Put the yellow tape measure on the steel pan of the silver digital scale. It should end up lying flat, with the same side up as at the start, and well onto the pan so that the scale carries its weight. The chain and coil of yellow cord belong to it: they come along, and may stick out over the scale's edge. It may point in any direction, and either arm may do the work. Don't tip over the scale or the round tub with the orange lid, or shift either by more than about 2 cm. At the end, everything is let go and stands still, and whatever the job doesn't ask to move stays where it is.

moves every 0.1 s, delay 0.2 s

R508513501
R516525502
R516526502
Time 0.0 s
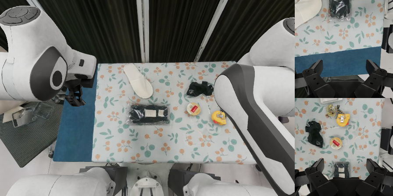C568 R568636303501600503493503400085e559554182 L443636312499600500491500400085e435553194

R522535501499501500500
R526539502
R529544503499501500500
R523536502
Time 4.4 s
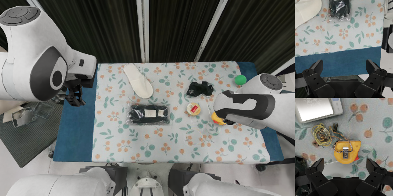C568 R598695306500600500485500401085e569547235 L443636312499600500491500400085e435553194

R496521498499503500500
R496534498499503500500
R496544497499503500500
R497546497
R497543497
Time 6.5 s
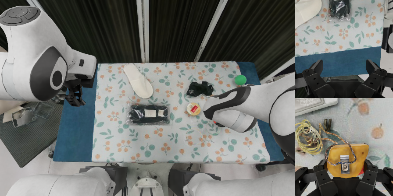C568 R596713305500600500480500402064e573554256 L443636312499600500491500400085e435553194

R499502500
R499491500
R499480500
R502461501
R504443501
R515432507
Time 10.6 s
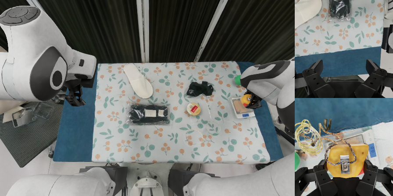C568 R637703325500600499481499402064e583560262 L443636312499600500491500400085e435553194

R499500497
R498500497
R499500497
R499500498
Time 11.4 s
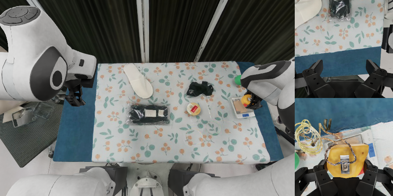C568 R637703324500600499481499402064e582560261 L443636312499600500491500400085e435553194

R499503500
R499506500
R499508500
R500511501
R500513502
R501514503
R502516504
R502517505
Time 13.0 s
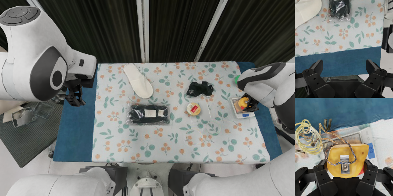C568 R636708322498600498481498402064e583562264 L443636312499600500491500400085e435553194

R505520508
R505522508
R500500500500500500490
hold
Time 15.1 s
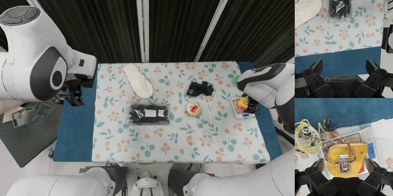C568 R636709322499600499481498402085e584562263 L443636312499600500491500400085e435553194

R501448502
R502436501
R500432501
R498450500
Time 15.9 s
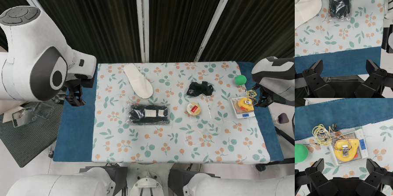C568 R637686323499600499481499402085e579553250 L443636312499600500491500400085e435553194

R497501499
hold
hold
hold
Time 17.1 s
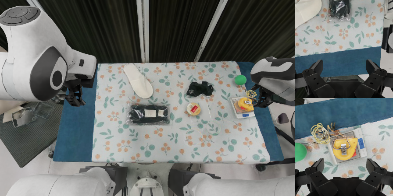C568 R636687322499600498481498402085e578553250 L443636312499600500491500400085e435553194

hold
hold
hold
hold
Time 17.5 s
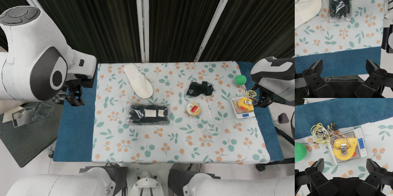C568 R636686322499600498481498402085e578553250 L443636312499600500491500400085e435553194

hold
hold
hold
hold
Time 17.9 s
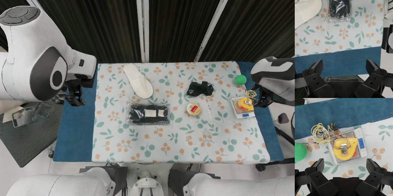C568 R636686322499600498481498402085e578553250 L443636312499600500491500400085e435553194

done
